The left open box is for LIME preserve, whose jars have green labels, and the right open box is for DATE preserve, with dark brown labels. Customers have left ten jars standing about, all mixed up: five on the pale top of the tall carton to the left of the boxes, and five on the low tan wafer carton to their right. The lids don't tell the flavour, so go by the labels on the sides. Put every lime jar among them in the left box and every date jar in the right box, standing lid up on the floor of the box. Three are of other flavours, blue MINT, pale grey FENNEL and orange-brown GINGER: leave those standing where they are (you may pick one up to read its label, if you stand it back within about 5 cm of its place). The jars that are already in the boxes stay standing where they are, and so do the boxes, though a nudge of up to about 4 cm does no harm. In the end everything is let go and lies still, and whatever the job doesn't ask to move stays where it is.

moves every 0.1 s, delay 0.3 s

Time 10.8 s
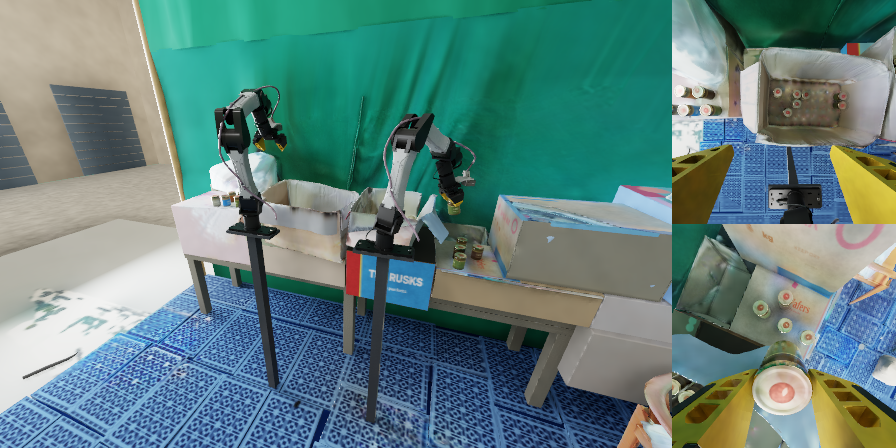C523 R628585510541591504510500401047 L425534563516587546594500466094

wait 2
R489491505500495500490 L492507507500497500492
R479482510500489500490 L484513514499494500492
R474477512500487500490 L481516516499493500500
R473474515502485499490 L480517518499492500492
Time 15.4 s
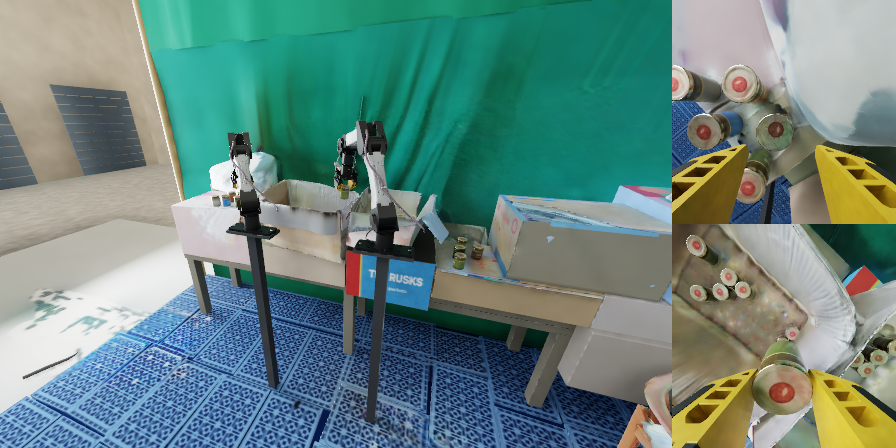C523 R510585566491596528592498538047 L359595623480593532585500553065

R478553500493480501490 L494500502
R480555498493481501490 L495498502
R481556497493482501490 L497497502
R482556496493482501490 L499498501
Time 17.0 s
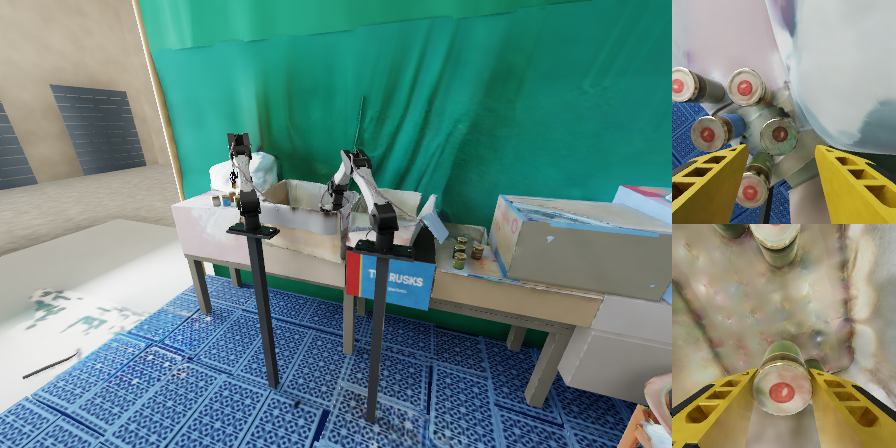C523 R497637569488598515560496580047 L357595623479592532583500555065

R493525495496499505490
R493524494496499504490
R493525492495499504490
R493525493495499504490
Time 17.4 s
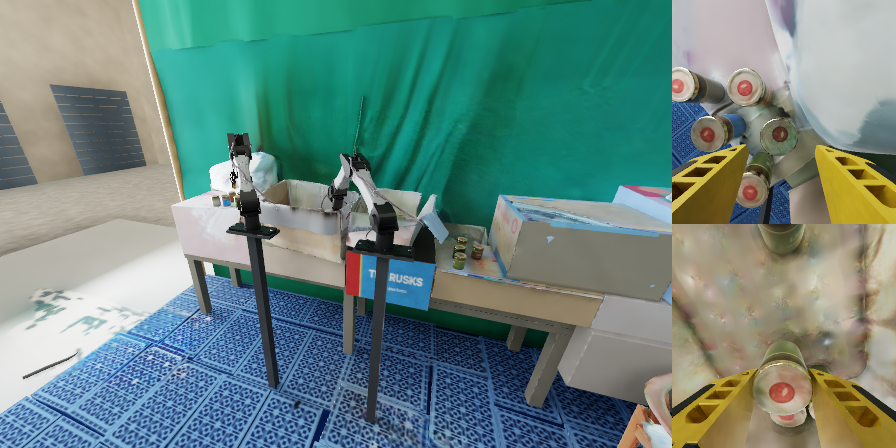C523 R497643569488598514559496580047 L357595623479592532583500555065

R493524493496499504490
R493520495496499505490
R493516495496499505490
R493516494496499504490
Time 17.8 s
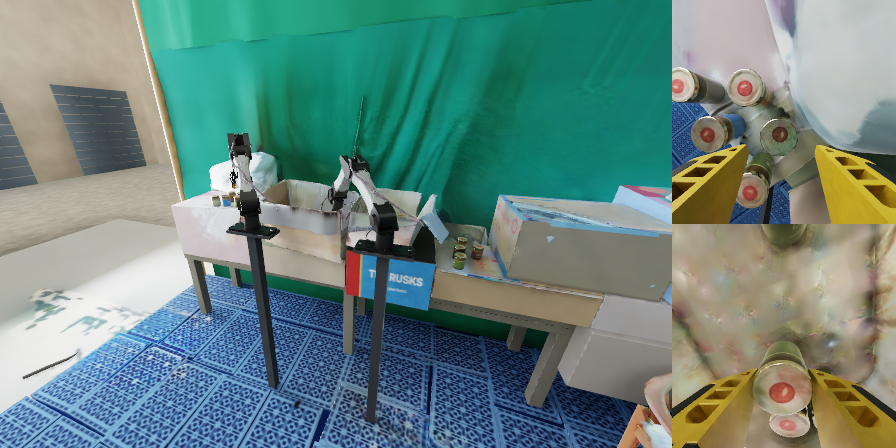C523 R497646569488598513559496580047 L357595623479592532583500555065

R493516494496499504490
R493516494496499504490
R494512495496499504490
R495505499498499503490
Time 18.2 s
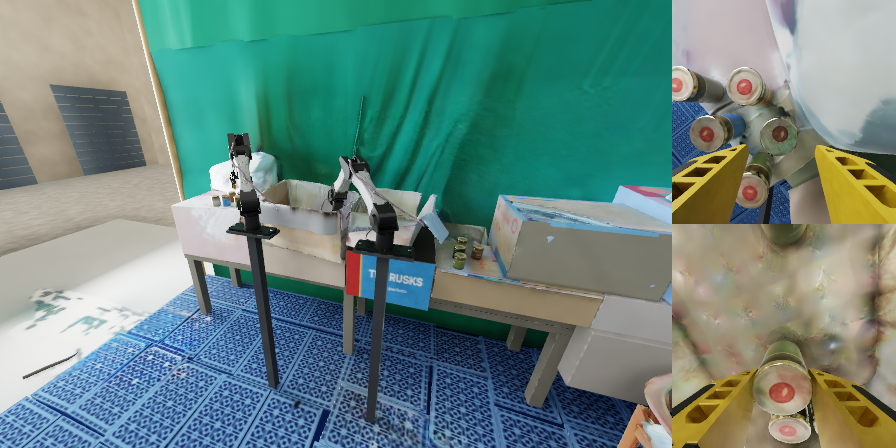C523 R497647569488598513559497580047 L357595623479592532583500555065

R495504499499499503490
R495504499499499503490
R495504499499500503490
R495504499499499503490
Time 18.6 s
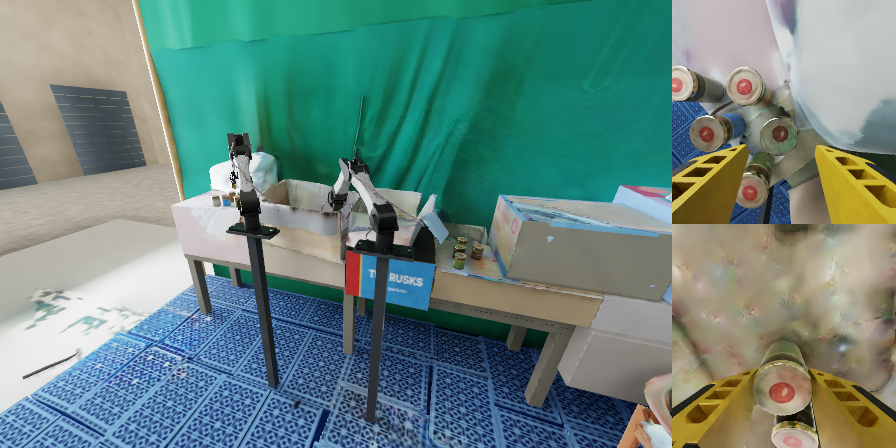C523 R497649568487599511559499581047 L357595623479593532583500555065

R495504499
R495504499
R495504499
R495504499
R495504499
R495504499
R495504499500499502518 L497511502
R495504499500499502518 L493524504
R498503497499500501512 L494532501
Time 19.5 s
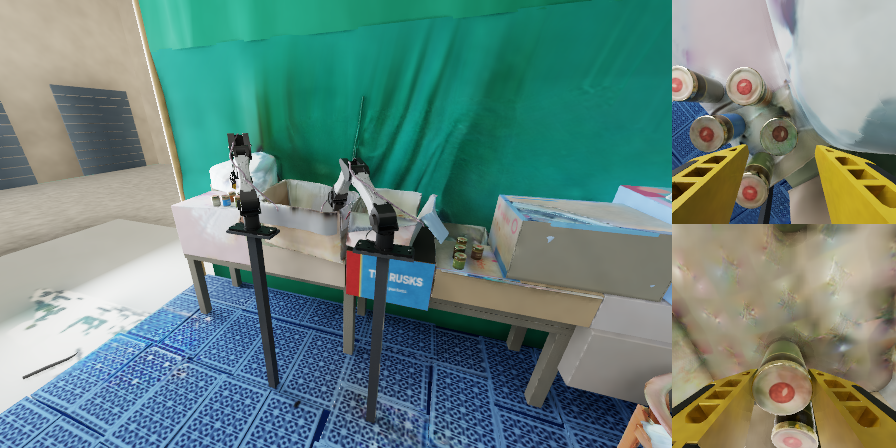C523 R497649568486599510559500581047 L357595623479593532583500555065

R503500497 L497540497497500499500
R505493499 L500535495496501498500
R506487499 L502525496496501499500
R505480500 L501514498
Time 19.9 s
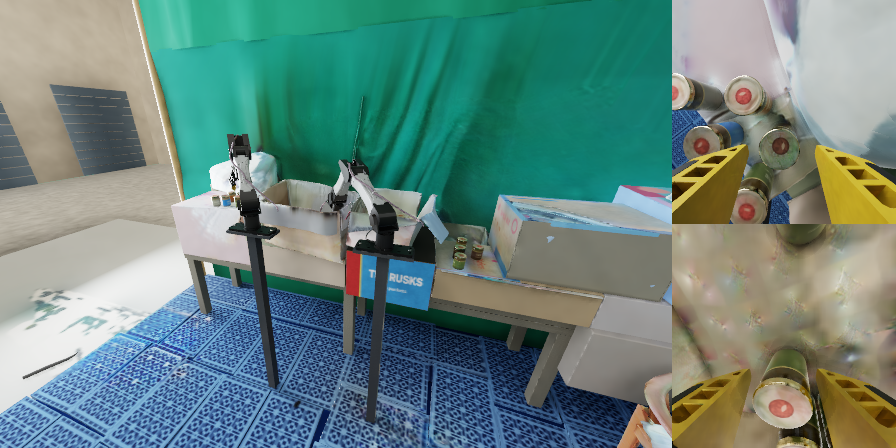C523 R494651568482598510558503581064 L355599625477591535583499556065

R505473502 L501509499
R504462505503501498500 L501510499
R503452507504501499500 L501509499
R502442508505502499500 L501509499
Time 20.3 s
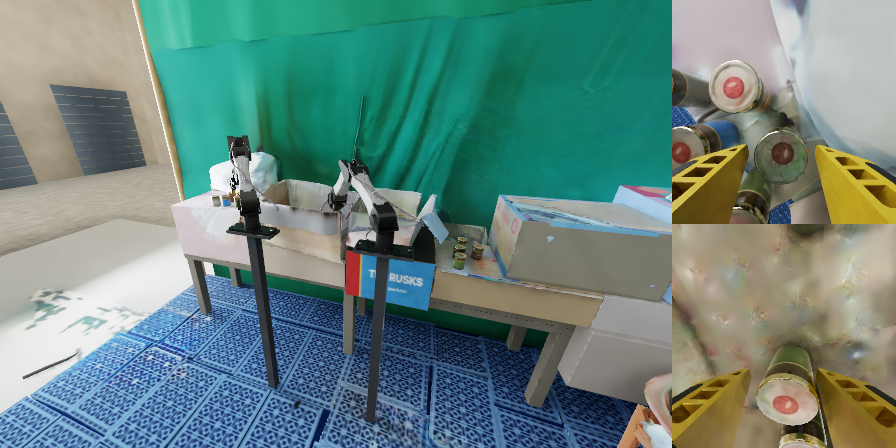C523 R495651566483598507558504581064 L355604624478592533583500556065

R502438507506502499500 L501508499
R503438504505503499500 L500504500499500499472
R505439500504504499500 L500501500500500500472
R506442497503505498500 L500499501500500500487
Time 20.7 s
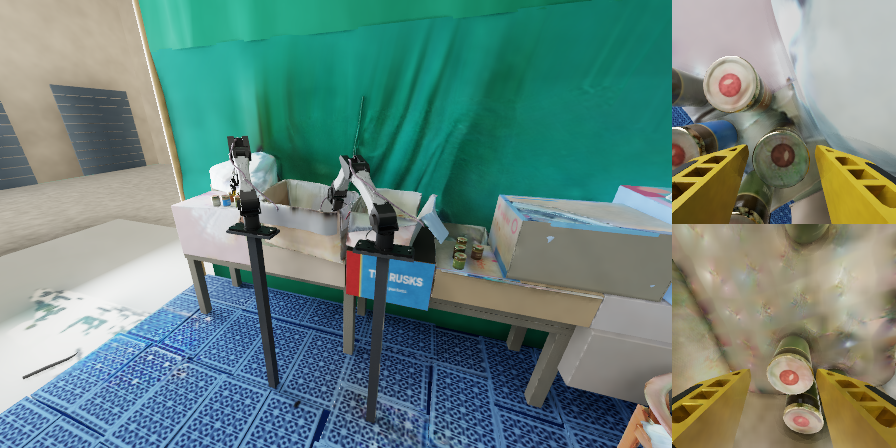C523 R495643565483598506558505581064 L356606624478592532583500555065

R507444495503505498500 L500499500500500500488
R509444495504506498500 L500490501502500501488
R510444495504506498500 L500480501503500502490
R513444494504507498500 L501464500505501503490
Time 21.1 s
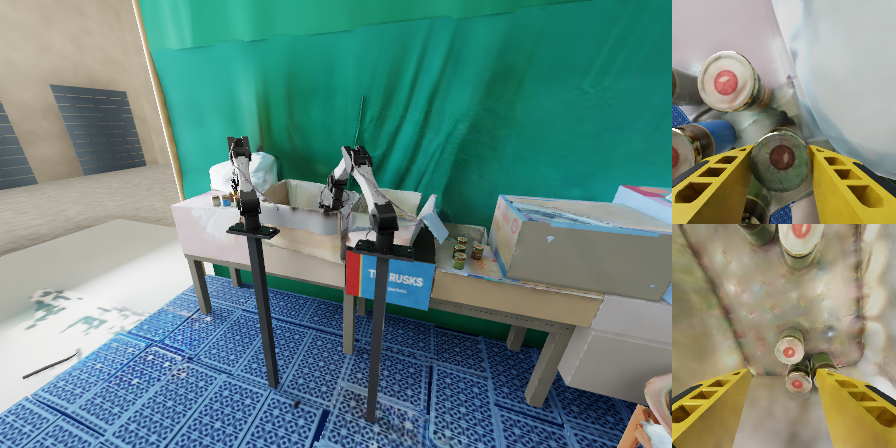C523 R495628565483598506559505581064 L356606623479592532583500555049

R516445495504507497500 L503449500507501504490
R520446496504508497500 L513431496508503505490
R524446498504509497500 L522413495510505505490
R519457502505507497500 L517420499511505506490
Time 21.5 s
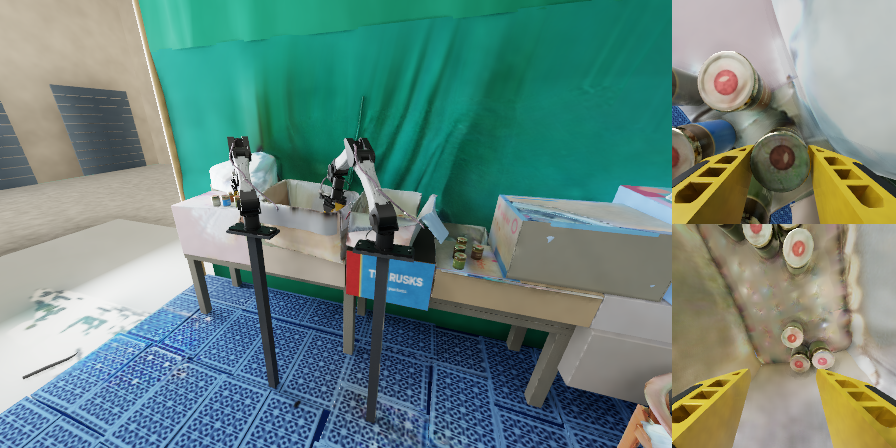C523 R496614562483598506561505579064 L356606623479592532584500555049

R524456506507508498500 L529424498511508505490
R529452506507509498500 L541435490508510503490
R530453504506509497500 L541447487505510502490
R526457506507508498500 L535451491506509502490
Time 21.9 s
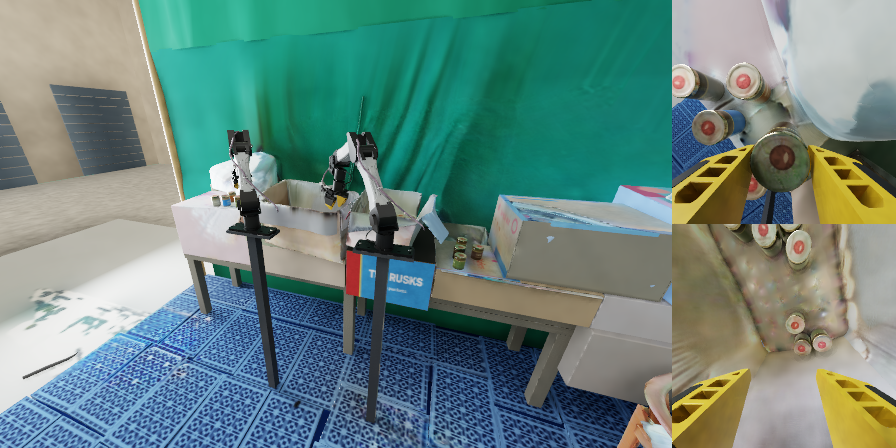C523 R498605559484599505564507577064 L360592621478591535585500552049

R520465507508506498500 L524456495507507502490
R518471505506505497500 L518462494506505501490
R518473503505505497500 L516465494506504501490
R517473504506505497500 L516466495506504501490
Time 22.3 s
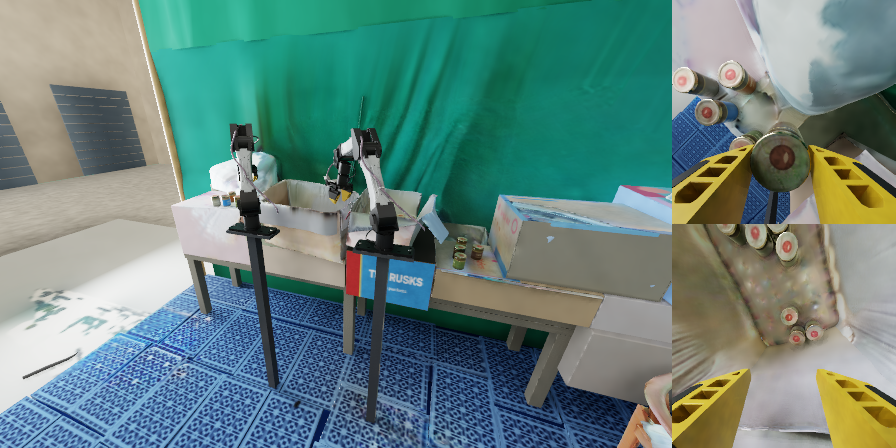C523 R504597559484599506567506574064 L371584618480591537590501544049

R517473505507505498500 L516465496507504501490
R516472505507505498500 L515464497507503501490
R516472504506505498500 L515464497507503501490
R516474503505505497500 L514465497507503501490
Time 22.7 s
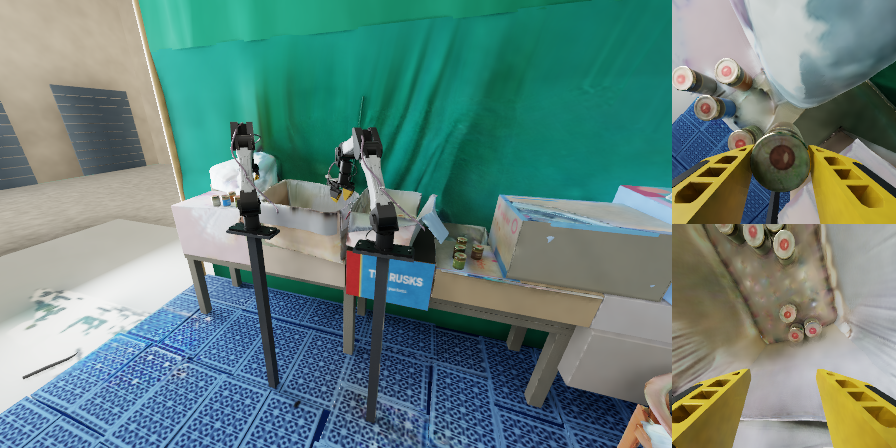C523 R506596559485599505568507573064 L374582616481591537591502541049

R515476503506504497500 L512466497507503501490
R513476505506504498500 L509468497507502500490
R513477504506504498500 L507469498507502500490
R513477505506504498500 L507470498506501500490
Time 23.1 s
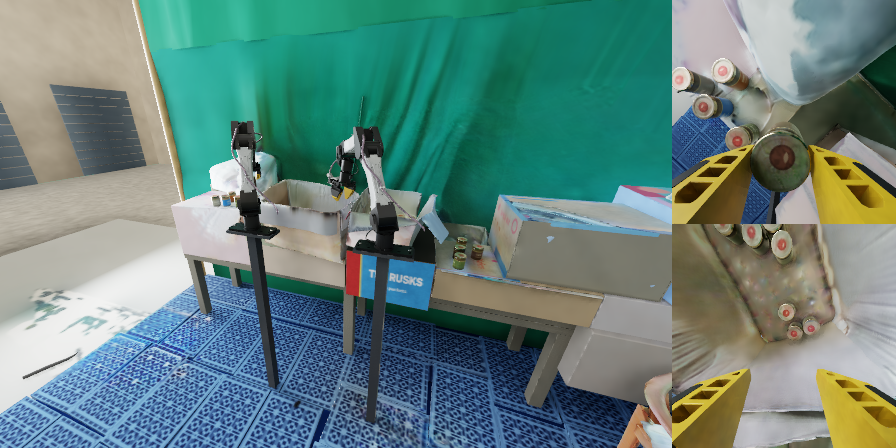C523 R507594558485599506569507572064 L377581616482591538592502539049

R512478504506504498500 L506470498506501501490
R512478504506504498500 L506469499507501501490
R510480503505503498500 L505470501507501501490
R507488502503502498500 L504478500505501500490
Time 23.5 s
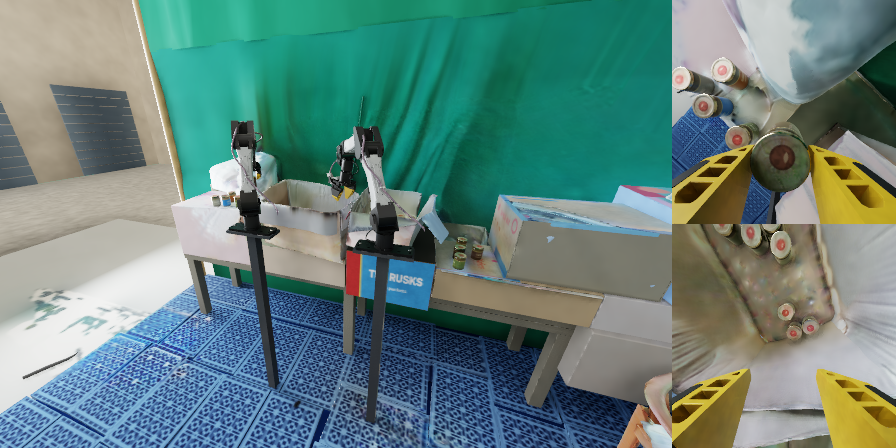C523 R507594559485599506570506572064 L377580615482591538592502539049

R503498500 L502490501
R501502500
R500502500
R500502500
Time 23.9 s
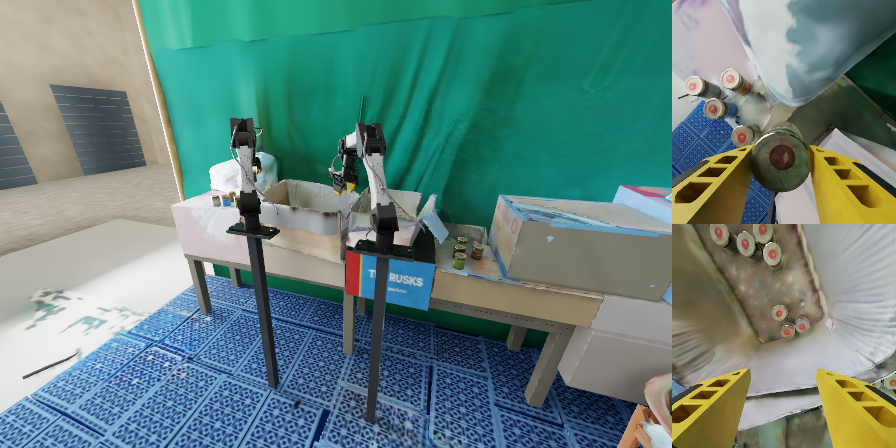C523 R510588560486598512571501570064 L378573615481588543592501538049

R500502500
R499502500
R499502500 L500501502
R500502500 L499501502
R500502500
R499502500 L499501502
R499502500
R499502500
L500502501
L500502501
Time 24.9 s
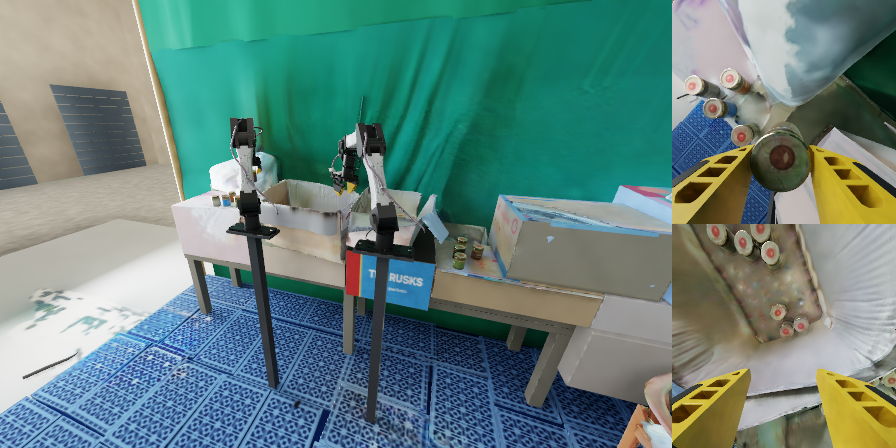C523 R510588560487598512572501570064 L378572615482588543593500538049

L500502501
L500502501
L500503500
R500502500 L500504500
R500502500 L500503500
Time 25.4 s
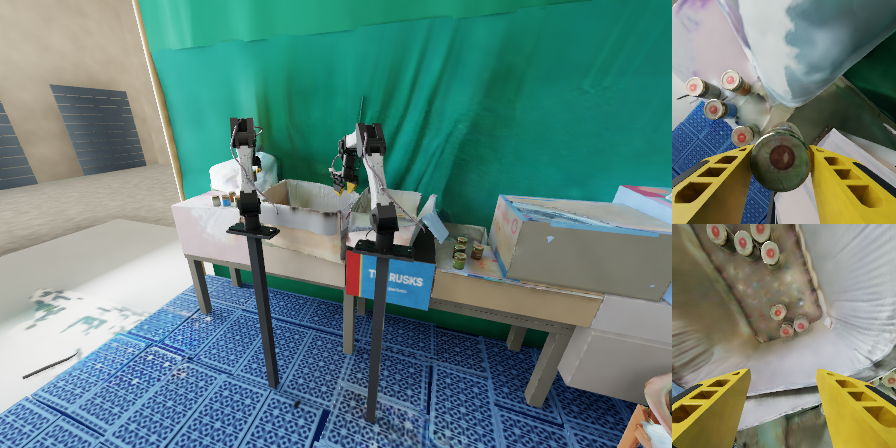C523 R510588560487598512572501570064 L378572615482588544593500538049

R500502500 L500502500
R500502500
R500502499
R500502499
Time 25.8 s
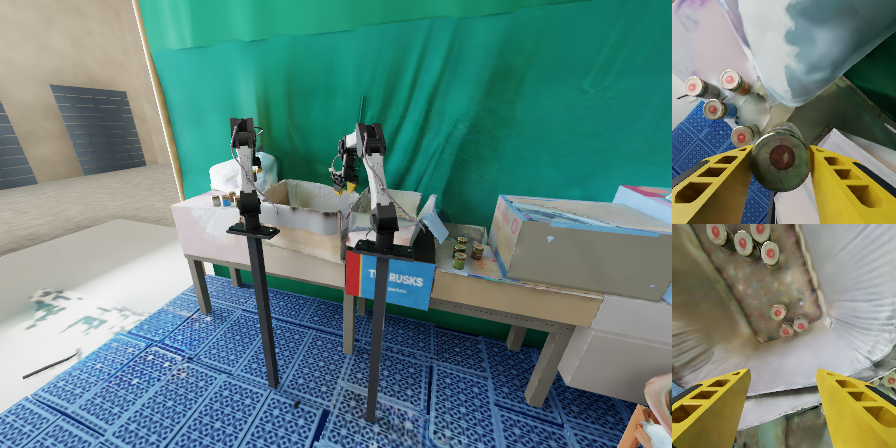C523 R510588560487598512572501570064 L378572615482588543593500538049

R511497497500502500500 L513494494500503500490
R521492494500505500500 L526489490500506500490
R527489493500506500500 L532485486500508500490
R531484489500506500500 L536480480500509500490
R532477487501506500500 L536474477502509501490
R533474487503505500500 L537472476502509501490
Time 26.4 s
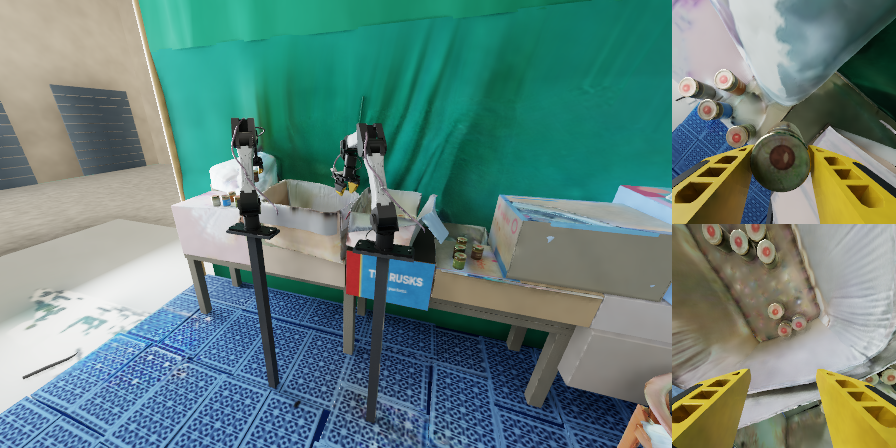C523 R514588560488599512574501568064 L383573615484589543594500535049

R534476487503505501500 L538474475502510501490
R535480486502505501500 L538478475501510501490
R534483485501505501500 L537481475500510500490
R533485484501505501500 L538483475500510500490
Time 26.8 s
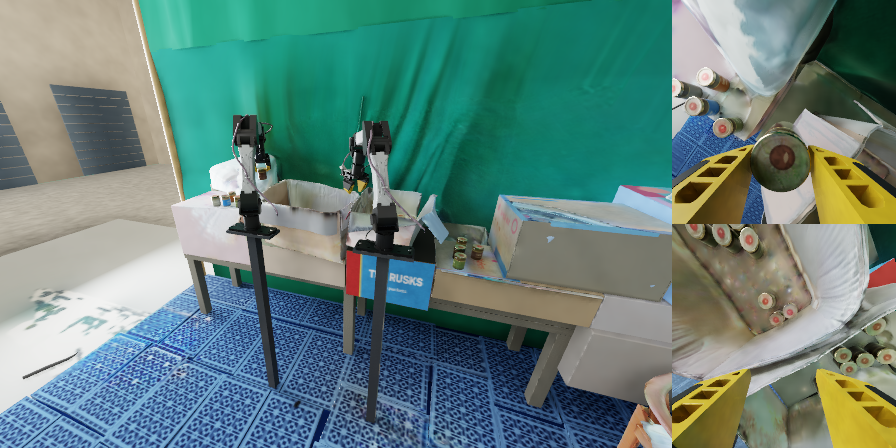C523 R524584558489599512579501561064 L395567612489589545597500525049

R533486484501505501500 L538484475501509500490
R532486484502504501500 L537485475501509501490
R532488484502504501500 L537486474500509500490
R532489484502504502500 L537488474500509500490
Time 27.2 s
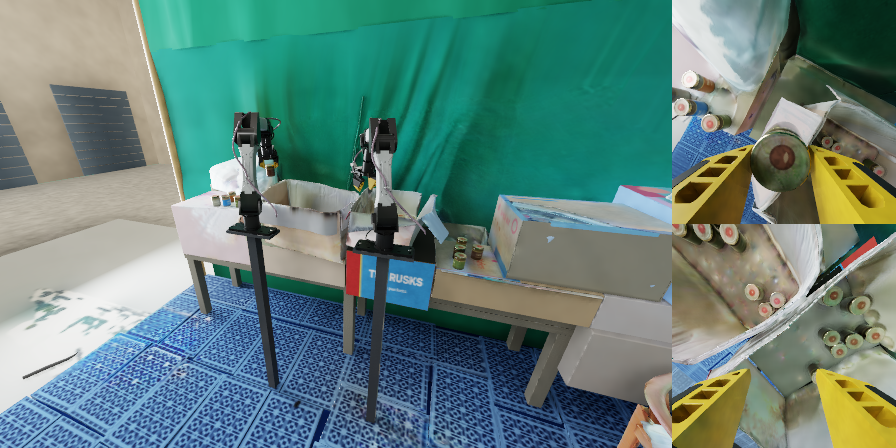C523 R537581556490599513584501555064 L409562607494588546599500513049

R532490485502504502500 L536490474500508500490
R531492485501504502500 L536491474500508500490
R530492484501504502500 L535492474500507500490
R530493484501503502500 L534493475500507500490
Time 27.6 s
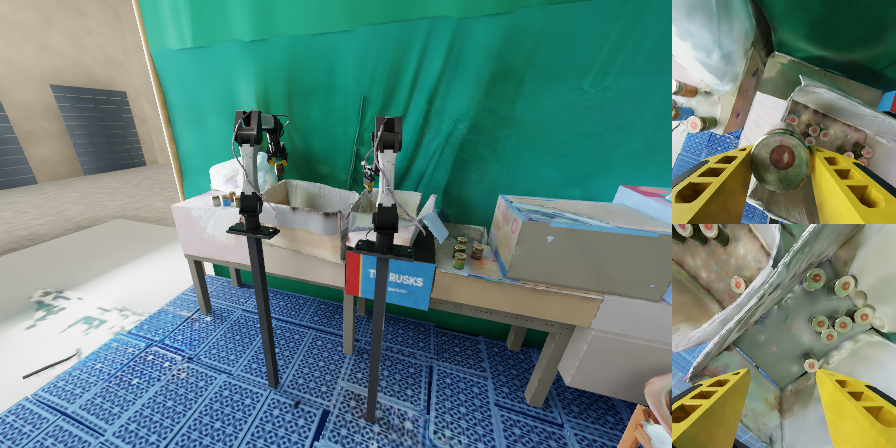C523 R549580553491599514588501548064 L423558602500588547600500500049

R530493484502503501500 L533495475500506501490
R530493484502504501500 L533496475500506501490
R529493485502504501500 L531496475501506501490
R530493486502504501500 L530497476501506501490
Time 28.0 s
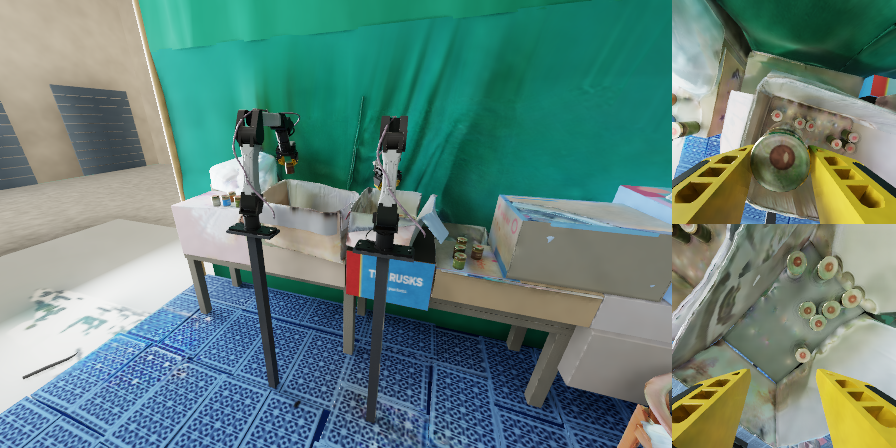C523 R562580551492599514591502541064 L438557597507589546599499488049

R530493486502504502500 L530497476501505501490
R530494487502503502500 L530498477501505501490
R530494490503503501500 L530499478501505501490
R531495493503503501500 L530499480500506501490
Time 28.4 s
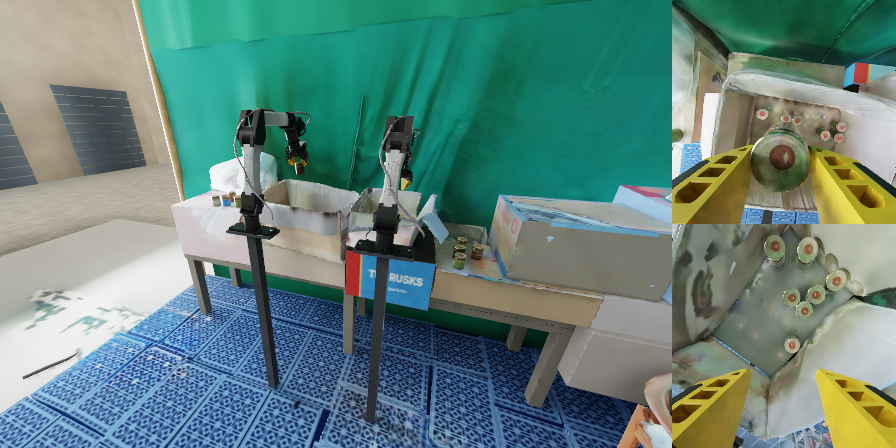C523 R574580547493599515594502534064 L453557591512589545597499477049

R531496494503503501500 L530500482500505501490
R532500494502504502500 L531501484501506501490
R532503493501504502500 L534502486501506501490
R531503493501504502500 L535502488501506501490
